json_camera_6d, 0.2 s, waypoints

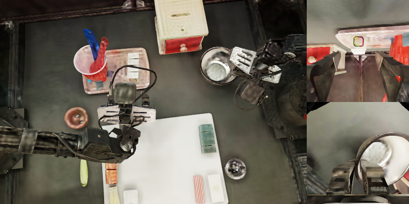R 252 -87 693, -22 15 96, -91 -40 -14, 6. L -67 -25 673, 3 -65 76, -100 -4 1, 57. Camera 714, -1 -25 -97
{"right": {"position": [0.252, -0.087, 0.693], "rotation": [-0.360, 0.906, -0.224, -0.907, -0.396, -0.143], "gripper": 0.006}, "left": {"position": [-0.067, -0.025, 0.673], "rotation": [-0.020, 0.762, 0.648, -0.999, -0.035, 0.011], "gripper": 0.057}}

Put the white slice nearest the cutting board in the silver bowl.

{"right": {"position": [0.206, -0.112, 0.630], "rotation": [-0.146, 0.960, -0.240, -0.959, -0.197, -0.203], "gripper": 0.000}, "left": {"position": [-0.067, -0.025, 0.674], "rotation": [-0.018, 0.762, 0.647, -0.999, -0.031, 0.009], "gripper": 0.057}}
